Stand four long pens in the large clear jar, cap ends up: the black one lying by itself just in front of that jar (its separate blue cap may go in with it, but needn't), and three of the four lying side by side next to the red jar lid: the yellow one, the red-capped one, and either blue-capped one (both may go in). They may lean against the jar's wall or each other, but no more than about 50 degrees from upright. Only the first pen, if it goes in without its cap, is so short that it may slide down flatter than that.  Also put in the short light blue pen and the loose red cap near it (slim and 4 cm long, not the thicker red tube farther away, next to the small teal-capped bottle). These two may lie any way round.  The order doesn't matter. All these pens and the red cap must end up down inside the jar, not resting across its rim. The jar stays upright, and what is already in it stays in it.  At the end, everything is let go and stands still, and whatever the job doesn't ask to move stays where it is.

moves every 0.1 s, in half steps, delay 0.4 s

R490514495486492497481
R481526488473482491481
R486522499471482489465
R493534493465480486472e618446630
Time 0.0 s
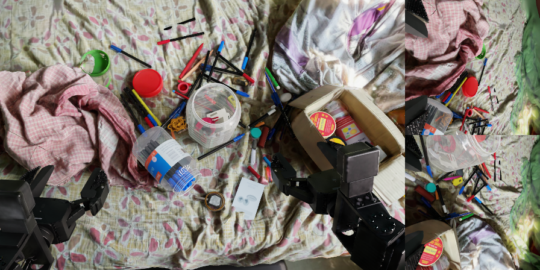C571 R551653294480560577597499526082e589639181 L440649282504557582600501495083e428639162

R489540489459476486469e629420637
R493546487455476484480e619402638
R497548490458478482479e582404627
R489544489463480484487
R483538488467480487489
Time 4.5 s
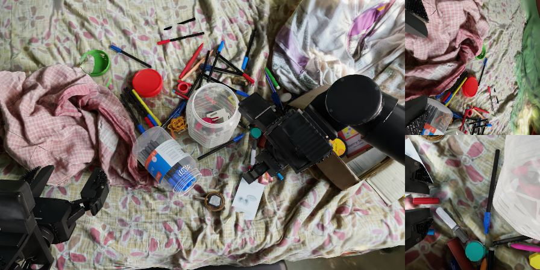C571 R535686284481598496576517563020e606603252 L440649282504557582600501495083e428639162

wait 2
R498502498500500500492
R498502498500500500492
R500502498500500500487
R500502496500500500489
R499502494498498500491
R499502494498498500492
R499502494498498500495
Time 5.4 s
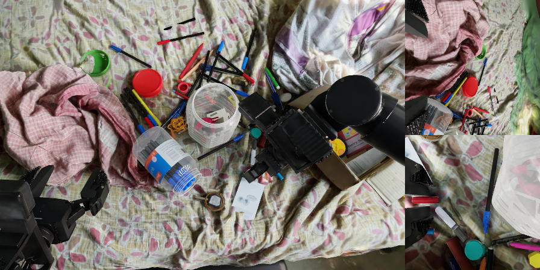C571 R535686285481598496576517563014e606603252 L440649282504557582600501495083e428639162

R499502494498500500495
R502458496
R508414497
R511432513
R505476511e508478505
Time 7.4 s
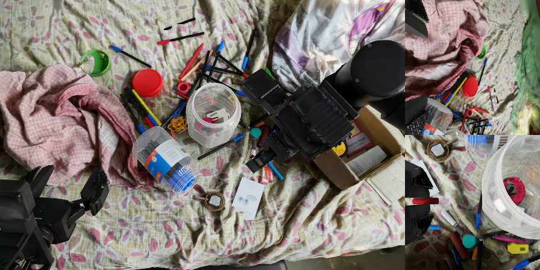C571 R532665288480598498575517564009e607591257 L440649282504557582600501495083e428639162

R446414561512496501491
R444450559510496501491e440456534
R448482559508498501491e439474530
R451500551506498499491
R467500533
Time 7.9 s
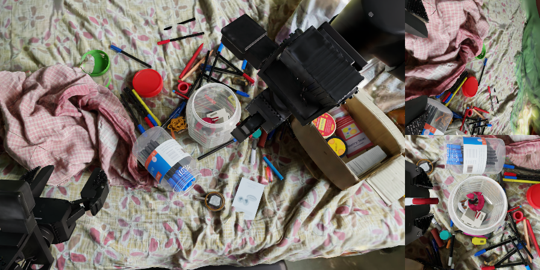C571 R521639298478597506572512568009e599578265 L440649282504557582600501495083e428639162

R476514520506498503491
R482530520512496503491
R477536508510494503491
R478526504506496505491e498510500
R482516502504498502491e502496500
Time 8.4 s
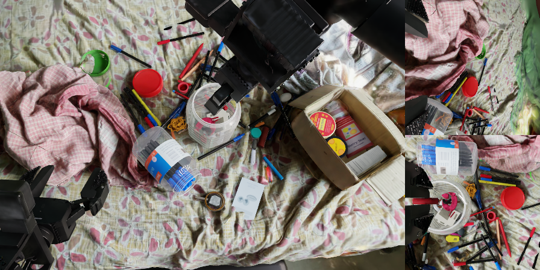C571 R510636310478597512571507571009e586574271 L440649282504557582600501495083e428639162

R496514504506498501491
R500516500506496501491
R500516496
R496514496502498502491
R498514498504498502491e513494495
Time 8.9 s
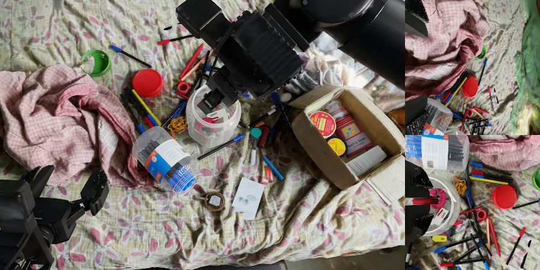C571 R507642313476595519569503573009e586578271 L440649282504557582600501495083e428639162

R498512496e515490495
R502510498504498498491
R500508498502498500514
R500504498500500500511
R500500500500500500509
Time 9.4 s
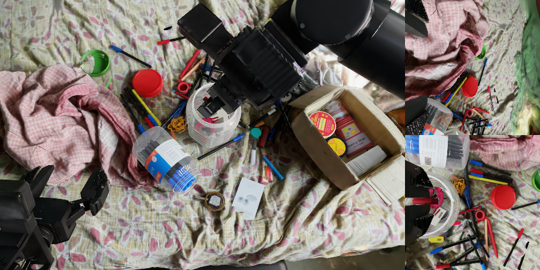C571 R506646313474594521567502574009e588580270 L440649282504557582600501495083e428639162

hold
hold
hold
hold
hold
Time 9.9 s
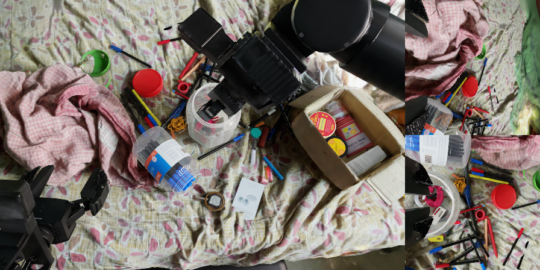C571 R507647313475594522567500575018e589580270 L440649282504557582600501495083e428639162

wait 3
R502454496
R507408493
R533430489502504500500
R559484476500508498500
R566514458496508498500
R537510470
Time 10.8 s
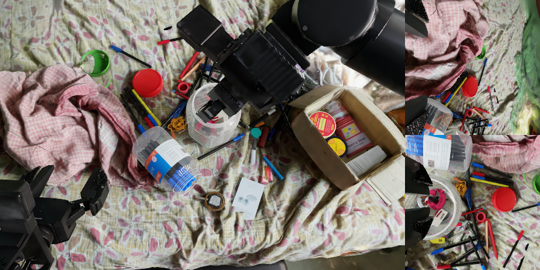C571 R506642311474594521566502575019e590578269 L440649282504557582600501495083e428639162

R537516474498502498500
R548524465498504498500
R560530458496506498500
R537520470
R533528475498504500500
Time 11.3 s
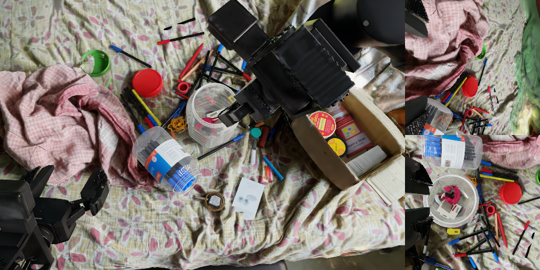C571 R517637305475595521570502572019e600574264 L440649282504557582600501495083e428639162

R539538472498506500500
R550548463496506500500
R531532473
R527536475496504500500
R531546473496506500500
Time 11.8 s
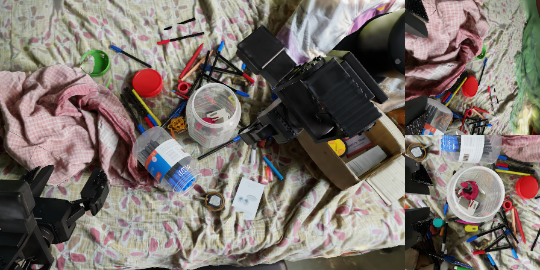C571 R529643298477595521572502569019e610577257 L440649282504557582600501495083e428639162

R541558468496506500500
R526540476
R524540476496504500500
R528550477496506500500
R537558470496506500500
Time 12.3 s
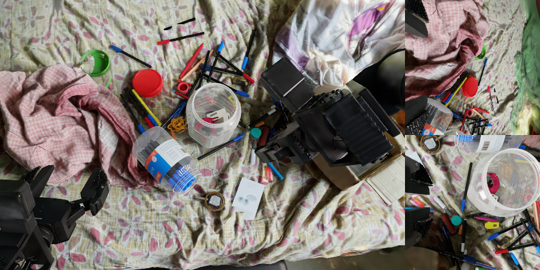C571 R538654292478596520575504566019e618581249 L440649282504557582600501495083e428639162

R525542474
R520534478496504500500
R518532482
R520532482
R516526483496502500500
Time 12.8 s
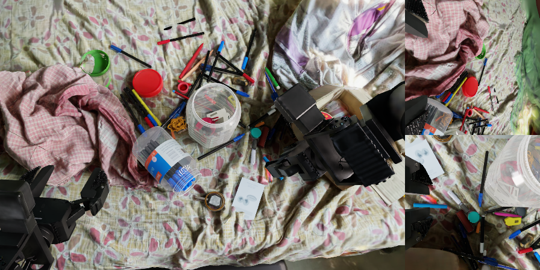C571 R545665286479596519578505563019e623583242 L440649282504557582600501495083e428639162

R513520487
R511518491
R511514493
R509512491498502500500
R507512493
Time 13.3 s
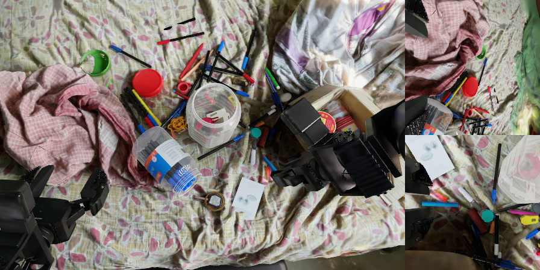C571 R549672283480596517579506561019e626584238 L440649282504557582600501495083e428639162

R507512493
R507512493
R507508495
R503504494
R502502496
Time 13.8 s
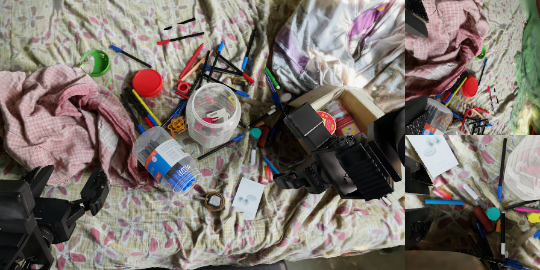C571 R551675282480597517580506560019e626585237 L440649282504557582600501495083e428639162

hold
hold
hold
hold
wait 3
R496516502500504500500
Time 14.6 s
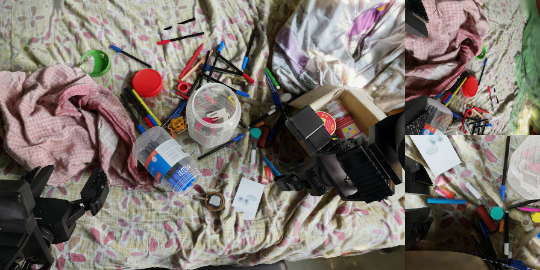C571 R552676281480597516580506560019e627585236 L440649282504557582600501495083e428639162

R494528503500506500500
R494530501
R496522504498504498500
R496518504
R498516504
R500516502
R498510502
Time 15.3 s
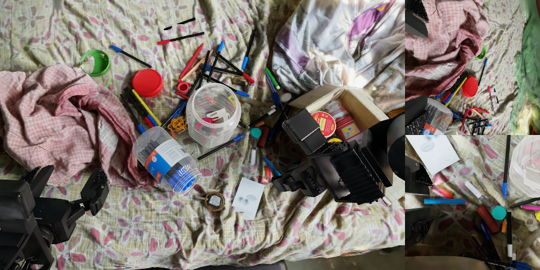C571 R551681281481597517581506558019e626587237 L440649282504557582600501495083e428639162

R498510500
R498512502
R496514502
R496508502
R498506500
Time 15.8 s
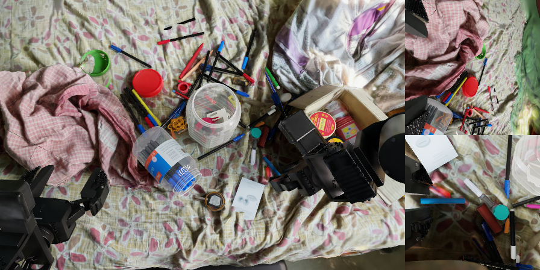C571 R551684282481597517582506557019e625588238 L440649282504557582600501495083e428639162

R500504498
R500504498
R500504496
R500504496
R500504496
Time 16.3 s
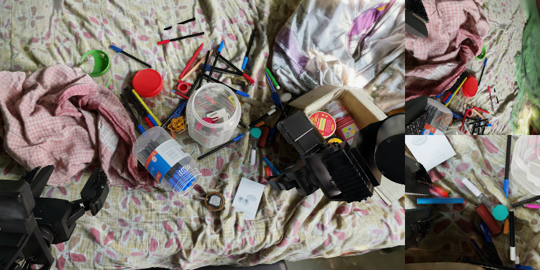C571 R550685283481597517582506557019e624589238 L440649282504557582600501495083e428639162

R500504496
R500504496
R500504496
R500504496
R500504496
R500504496
R500504496
R500504496
R500502496
R500502496500500500492
R500502498500500500492
R500502498500500500488
R504504498498500500490
R504504498498500500491
R504504498500500498493
R504504498500500498495
R504504498500500498495
R509460493
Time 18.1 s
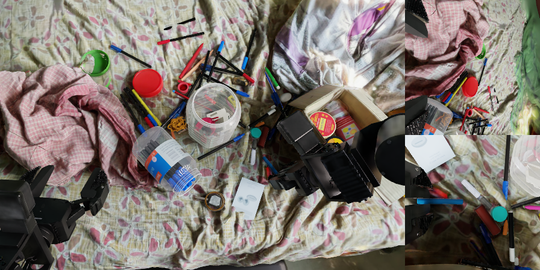C571 R550685282480597517582507557009e625589238 L440649282504557582600501495083e428639162

R513416489
R506430505
R499472510
hold
hold
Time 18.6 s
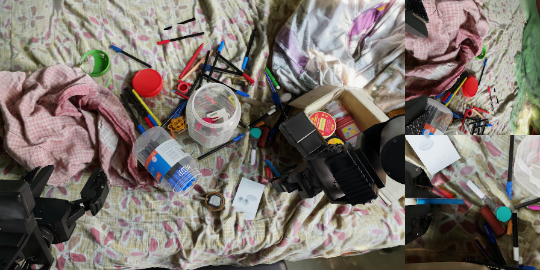C571 R551681280481597516582507556009e625588237 L440649282504557582600501495083e428639162

hold
R489472511499484492492
R478444520497470486492
R468428537500466484492
R474428540500468482492
R472430535500466482492
R474432536500466482492
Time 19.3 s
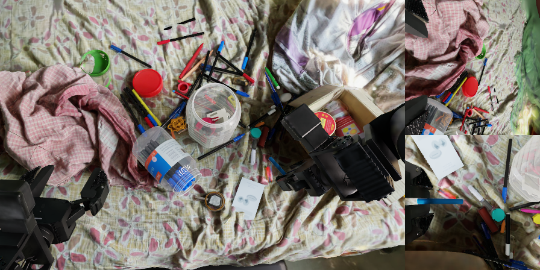C571 R550672280484598514578504563008e624584240 L440649282504557582600501495083e428639162

R475432534500466482492
R475432534500466482492
R475432534500468482492
R475432534500468480492
R474432536500466480492
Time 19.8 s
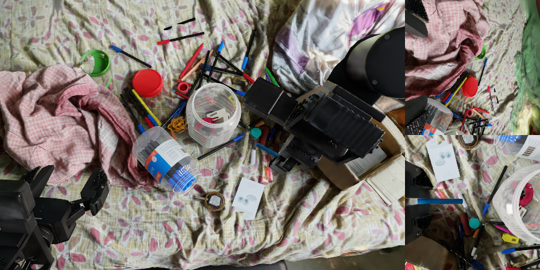C571 R543654287496600508554495584008e608576258 L440649282504557582600501495083e428639162

R473438533500464478492e411380501
R466444535500462478492e412406499
R460448538498460478492e412424493
R454460538496460478492e409430487
R452470541496460478492e401432480
